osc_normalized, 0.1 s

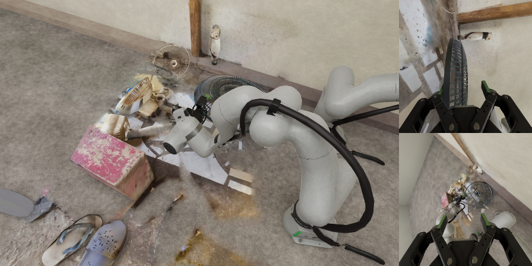R 132 -284 782, 68 4 -73, -54 -65 -54, 91. L 543 -125 164, -14 -97 -20, -5 -19 98, 91. Camera 273 738 1233, 19 -53 -83, -94 -34 0

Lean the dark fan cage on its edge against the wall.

[0.000, 0.000, 0.000, 0.000, 0.000, 0.000, -1.00, -0.029, -0.030, 0.106, -0.019, 0.004, -0.055, -0.99]
